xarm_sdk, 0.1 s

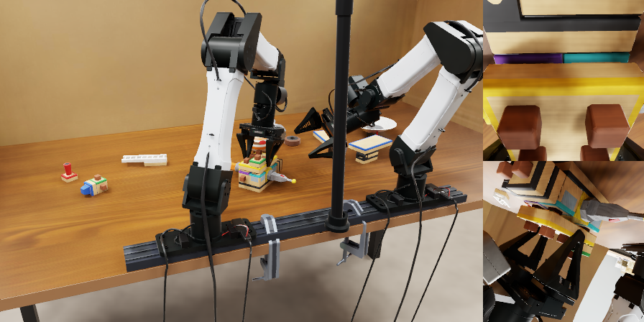R 204 -73 116, 17 89 -42, -94 2 -34, 95. L 234 49 71, -18 19 -97, -77 -63 2, 63. Camera -722 420 517, 87 -30 -40, -33 -95 -1
right.set_servo_cartesian([203.7, -73.4, 115.8, -140.8, 57.4, -56.8])
right.set_gripper_position(844)
left.set_servo_cartesian([234.2, 48.8, 71.5, 178.8, 15.0, -51.0])
left.set_gripper_position(562)

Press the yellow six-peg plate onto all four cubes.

right.set_servo_cartesian([203.5, -73.5, 115.6, -140.9, 57.4, -56.8])
right.set_gripper_position(850)
left.set_servo_cartesian([233.6, 47.7, 59.5, 178.5, 15.6, -51.2])
left.set_gripper_position(204)
